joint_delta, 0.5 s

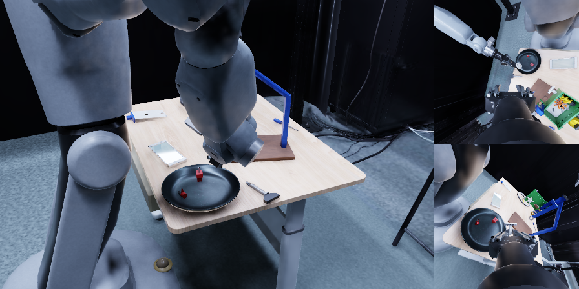R joints 63 19 -147 120 1 18 8, 302 -144 132, 29 74 -60, 76 20 62, 14. L joints 117 46 -97 -119 -22 -8 44, 368 -44 361, 9 -57 -82, -23 78 -58, 59. Camera -24 -905 628, 33 81 -49, 93 -38 -1

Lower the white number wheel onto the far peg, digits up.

R582378403536457469576486 L576522499446531595346501
